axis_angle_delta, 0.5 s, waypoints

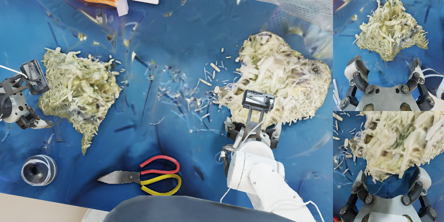R 375 -169 9, 57 -7 -82, -6 -100 4, 120. L 339 348 77, 36 -43 -83, -80 -59 -4, 120. Camera 194 20 1053, 17 3 -99, 16 -99 0

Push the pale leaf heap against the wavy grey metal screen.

right position: 1.0 0.1 -0.1; rotation: 0.04 0.10 -0.99 2.9
left position: 0.0 0.0 0.0; gripper: 12.0
